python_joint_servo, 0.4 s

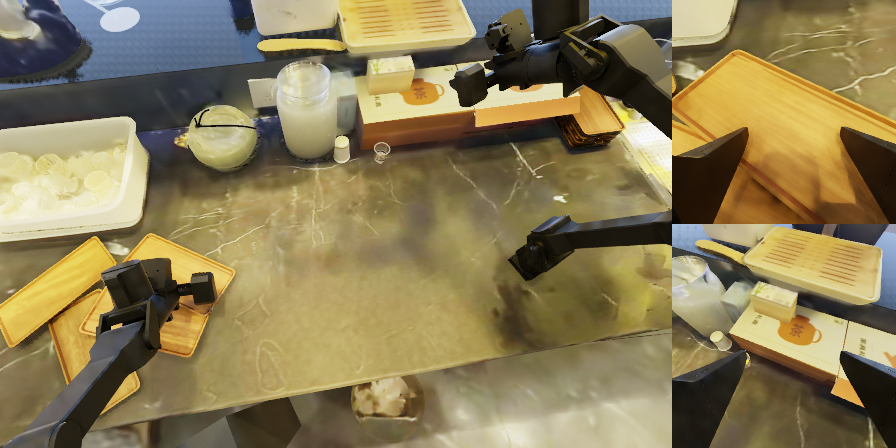R joints 1 69 73 -44 1 -1, 349 -395 283, 75 -1 -66, 1 -100 2, 86. L joints -13 92 38 4 2 9, 365 310 35, 62 -18 -76, -36 -93 -8, 86. Camera 23 105 732, 37 -21 -91, -51 -86 0
right.servo_j([0.024, 1.212, 1.269, -0.774, 0.022, -0.011])
right.gripper.move(0.086)
left.servo_j([-0.225, 1.598, 0.663, 0.066, 0.037, 0.159])
left.gripper.move(0.086)

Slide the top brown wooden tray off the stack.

left.servo_j([-0.265, 1.628, 0.683, 0.068, -0.009, 0.076])
